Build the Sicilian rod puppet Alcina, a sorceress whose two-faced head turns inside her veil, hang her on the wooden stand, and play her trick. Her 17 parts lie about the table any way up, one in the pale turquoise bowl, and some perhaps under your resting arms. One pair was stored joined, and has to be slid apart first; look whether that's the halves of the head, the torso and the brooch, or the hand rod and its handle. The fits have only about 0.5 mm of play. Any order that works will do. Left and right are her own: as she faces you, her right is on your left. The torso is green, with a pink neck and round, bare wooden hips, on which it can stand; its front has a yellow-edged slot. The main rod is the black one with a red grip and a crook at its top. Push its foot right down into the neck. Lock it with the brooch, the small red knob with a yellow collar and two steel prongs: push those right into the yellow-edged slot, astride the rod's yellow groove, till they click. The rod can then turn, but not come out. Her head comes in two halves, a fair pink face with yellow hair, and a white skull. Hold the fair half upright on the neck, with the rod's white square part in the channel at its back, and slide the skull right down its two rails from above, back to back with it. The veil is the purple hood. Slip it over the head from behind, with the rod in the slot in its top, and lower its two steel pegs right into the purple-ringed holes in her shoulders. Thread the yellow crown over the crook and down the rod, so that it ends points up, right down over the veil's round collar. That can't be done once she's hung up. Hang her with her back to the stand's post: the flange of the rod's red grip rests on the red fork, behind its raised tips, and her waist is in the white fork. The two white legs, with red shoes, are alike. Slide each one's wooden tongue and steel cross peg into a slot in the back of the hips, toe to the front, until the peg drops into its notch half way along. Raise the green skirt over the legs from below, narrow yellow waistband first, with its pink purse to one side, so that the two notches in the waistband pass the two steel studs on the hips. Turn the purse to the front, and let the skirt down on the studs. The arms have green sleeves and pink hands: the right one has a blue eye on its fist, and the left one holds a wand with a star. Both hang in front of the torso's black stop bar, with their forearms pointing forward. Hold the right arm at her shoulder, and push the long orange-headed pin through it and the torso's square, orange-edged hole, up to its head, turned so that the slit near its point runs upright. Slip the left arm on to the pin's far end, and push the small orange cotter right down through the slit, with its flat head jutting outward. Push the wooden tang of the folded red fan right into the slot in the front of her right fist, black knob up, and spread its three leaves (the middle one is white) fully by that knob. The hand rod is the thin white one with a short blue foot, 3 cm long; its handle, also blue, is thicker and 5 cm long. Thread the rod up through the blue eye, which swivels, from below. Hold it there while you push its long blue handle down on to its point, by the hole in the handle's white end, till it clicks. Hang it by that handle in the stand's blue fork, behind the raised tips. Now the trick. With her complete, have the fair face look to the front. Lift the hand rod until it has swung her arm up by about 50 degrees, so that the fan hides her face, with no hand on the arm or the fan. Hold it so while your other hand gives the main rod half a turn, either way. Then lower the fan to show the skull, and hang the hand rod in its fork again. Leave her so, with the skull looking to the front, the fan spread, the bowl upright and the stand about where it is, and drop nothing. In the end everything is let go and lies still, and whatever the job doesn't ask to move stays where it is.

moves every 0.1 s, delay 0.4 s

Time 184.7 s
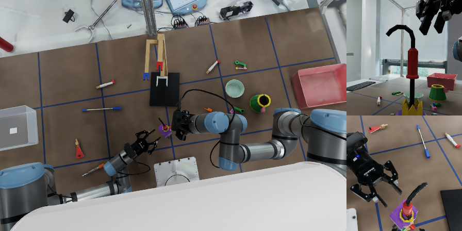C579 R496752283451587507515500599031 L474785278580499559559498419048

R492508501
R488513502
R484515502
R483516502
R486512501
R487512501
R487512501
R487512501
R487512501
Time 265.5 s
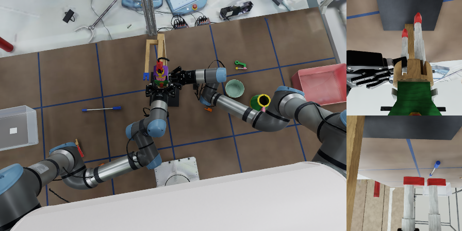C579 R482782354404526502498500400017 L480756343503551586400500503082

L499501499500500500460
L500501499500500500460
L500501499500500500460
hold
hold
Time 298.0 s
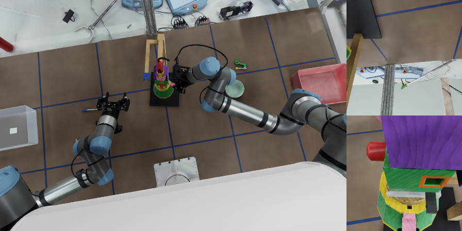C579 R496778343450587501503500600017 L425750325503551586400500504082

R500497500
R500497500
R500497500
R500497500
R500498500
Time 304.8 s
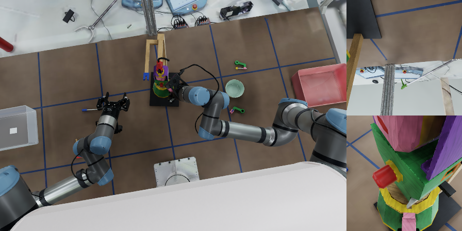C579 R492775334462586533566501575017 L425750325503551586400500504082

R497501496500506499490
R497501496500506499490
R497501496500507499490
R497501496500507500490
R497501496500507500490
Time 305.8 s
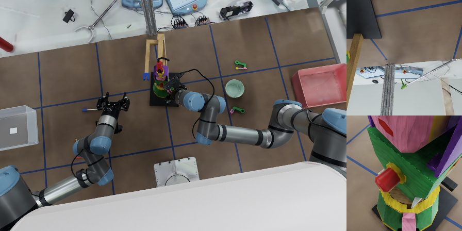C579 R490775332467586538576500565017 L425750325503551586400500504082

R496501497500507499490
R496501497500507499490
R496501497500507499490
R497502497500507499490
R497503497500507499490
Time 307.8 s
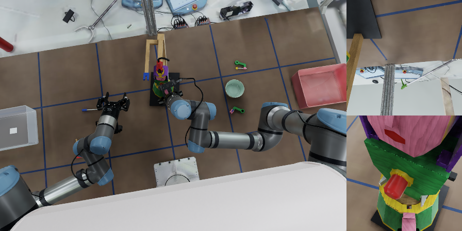C579 R487775330479586546591500541017 L425750325503551586400500504082

R496503498500507499490
R496503498499507499490
R496503498499507499490
R497503498499507499490
R497503498500506499490
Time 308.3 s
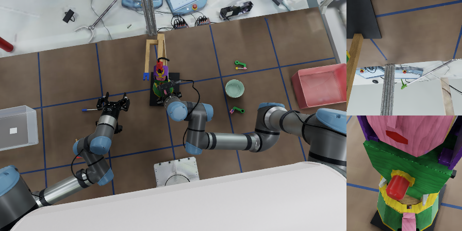C579 R485775329483586548594500534017 L425750325503551586400500504082

R497504498500506499490
R497504498500507500490
R497504498500507500490
R496503498500507499490
R496503498500507499490
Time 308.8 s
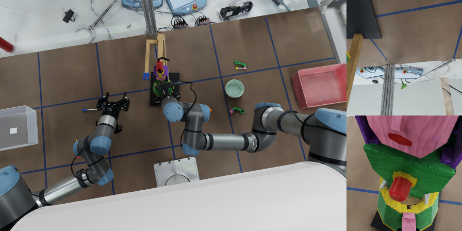C579 R484775329487587548596500527017 L425750325503551586400500504082

R496503498500507499490
R496503498500507499490
R497503499500507499490
R497503499500507499490
R497503499500507499490
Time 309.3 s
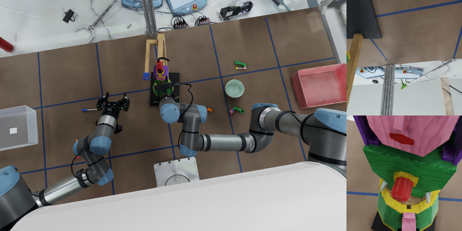C579 R483775329490586549598500520017 L425750325503551586400500504082

R496503499500507499490
R496503498500507499490
R496503498500507499490
R496503498500506499490
R496503499499506499490
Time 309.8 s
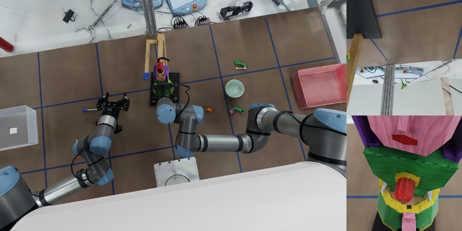C579 R482775328493586550599500513017 L425750325503551586400500504082

R497503499499507499490
R497503499499507499490
R497503499500507500490
R496503499500507500490
R497503499500505500490
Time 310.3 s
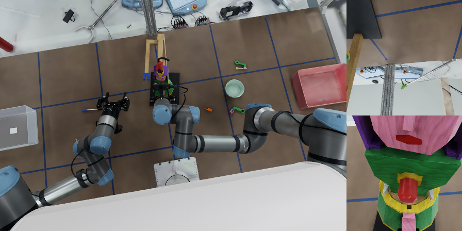C579 R481775328498586550600499506017 L425750325503551586400500504082

R498503499500504499490
R499503499
R500503499
R500503499
R500502499
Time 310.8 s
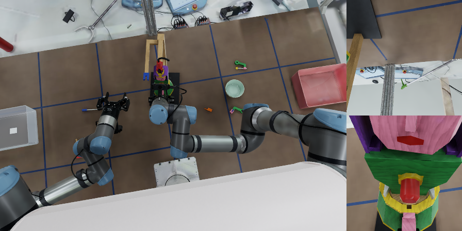C579 R480775328501586550600500499017 L425750325503551586400500504082

hold
hold
hold
hold
hold
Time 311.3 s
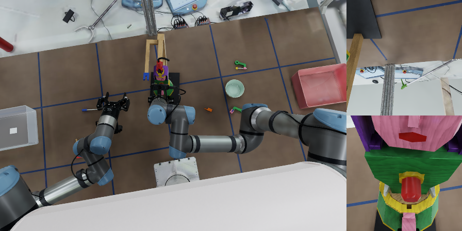C579 R480775328502586550600499497017 L425750325503551586400500504082

R500501500501500500490
R500501501503501500490
R500502501
R500504501
R500504501
R501505500
R501505500
R501505500
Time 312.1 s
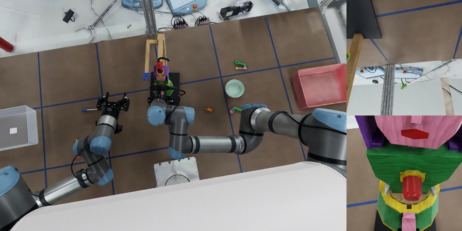C579 R480776328503586551600499497017 L425750325503551586400500504082

R501505500
R501505501
R501505500
R501504500
R501503500
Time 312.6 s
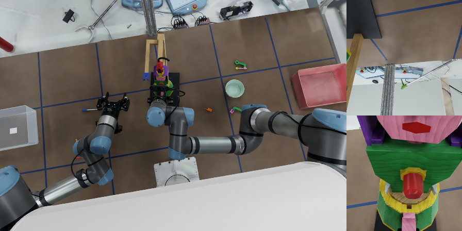C579 R479776328503585552600499496017 L425750325503551586400500504082

R501502500
R502502500
R502502501
R501501501
hold
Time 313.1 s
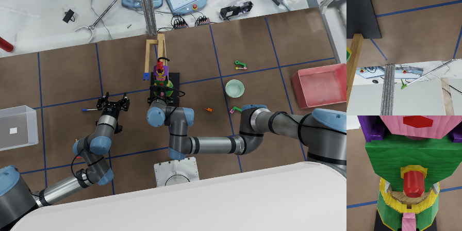C579 R479777328503585552600499496017 L425750325503551586400500504082

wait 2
R500500500500500500514
R500500500500500500513
R500499500500500500513
R500499500500500500513
R500499500500500500509
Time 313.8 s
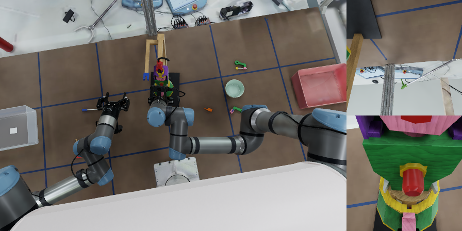C579 R480778328503585552600499496017 L425750325503551586400500504082

hold
hold
hold
hold
hold
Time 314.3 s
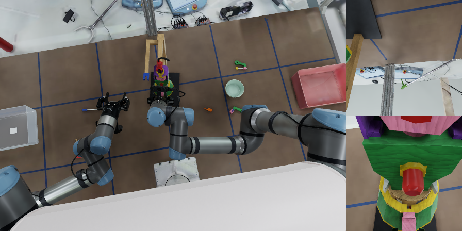C579 R480778328503585552600499496030 L425750325503551586400500504082

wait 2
R499493496
R499486491
R499474484
R498465477
R498470479
R499478485
R499487490
R499493494
R499497497
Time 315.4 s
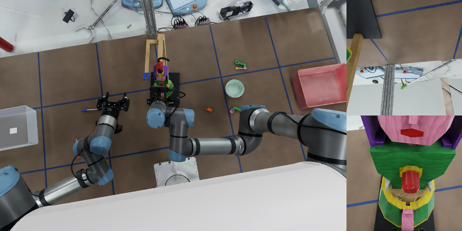C579 R480774326504585552600498496029 L425750325503551586400500504082

R499499498
hold
hold
hold
hold
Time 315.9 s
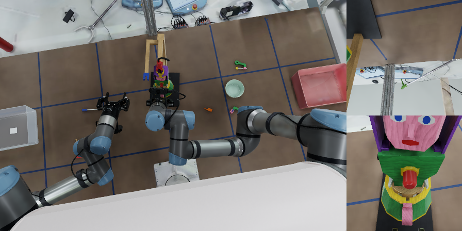C579 R479768322503585552600499496029 L425750325503551586400500504082

hold
R512507497 L498507489499501502460
R524513494 L495513478497502504460
R544525488 L492524458495504508460
R561535483 L489532442492505511490
R574542477501502499500 L487538428490507515460
R583547473503504499500 L486542418488508517476
R588549470506509497500 L486543412486509520491
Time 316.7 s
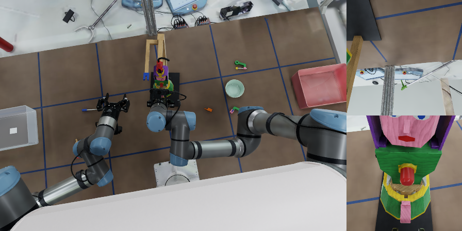C579 R480769322503585552600499496029 L424751324503551586400499504082

R590549468509513497500 L487543408485510521492
R592549467512517495500 L487543406484511523500
R593549466515520494500 L487543405483511524500
R593549467517523494500 L487543405482512525500
R593550468519525493500 L486543405482512526500
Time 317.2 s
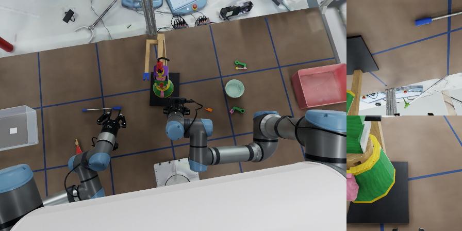C579 R503782314506584554600498492029 L421763302500561579402485512036

R594550470520527493500 L485543406481513527500
R595550472521528493500 L484544406481513527500
R596551477521528492500 L483545407480513528500
R597552481521528492500 L481547408480514529500
R596551494518523493500 L478551411479514531500
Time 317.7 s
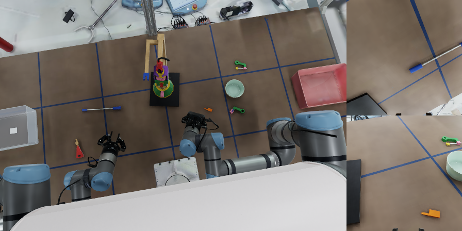C579 R530797304523574563595496470029 L417777273492574567411465528034

R595551505514519494500 L476553414478515532500
R583545519510512496500 L469560424477515532500
R571539529506507497500 L463565434477515533500
R550527527503504498500 L461563457481512527500
R533517521502502498500 L460559476485510521500
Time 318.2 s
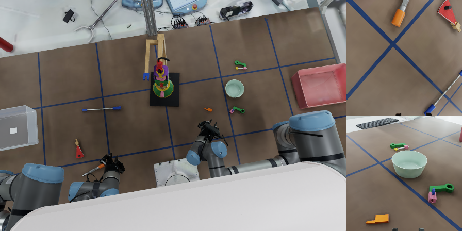C579 R555811298545560566584498446029 L413790248479581554427450546034

R520510513 L470543489490506513500
R511505507 L479528497494503507500
R507503504 L487516500497502504500
R505502503 L493508500
R504501502 L496504501
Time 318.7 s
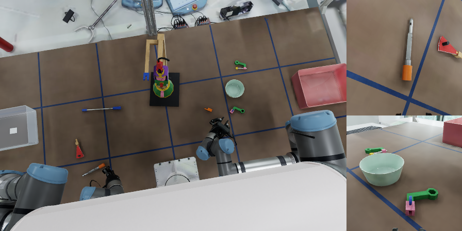C579 R576822304553553566578500437029 L402810228458582540454443568034

R503501501 L498502501
R501500500
hold
hold
hold
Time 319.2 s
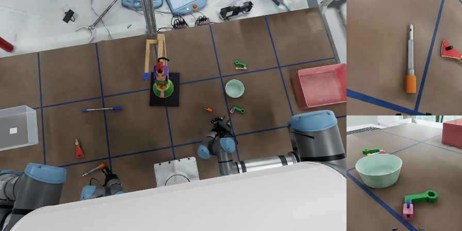C579 R578823305554552566578500437029 L398815228456581538458444572034

hold
L502501505495499502500
L504504510490498504500
L508506517482497507500
L511508522475496510500
L514508525469495512500
L515507527465494513500
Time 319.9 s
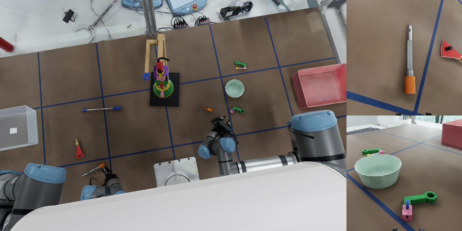C579 R579823305554552566578499437029 L397815228455581538459444572034

L516506528462493514500
L516505528461493514500
L514505526460492515500
L513504524460492515500
L509505519461492515500
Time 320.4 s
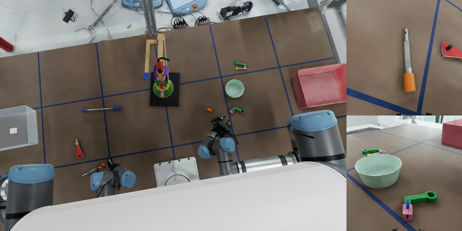C579 R578823305554552566578499437029 L400818234444582513461460583034

L505505515461492515500
L495507506468494512500
L486509498475495509500
L486507496484496506500
L489505495490498503500
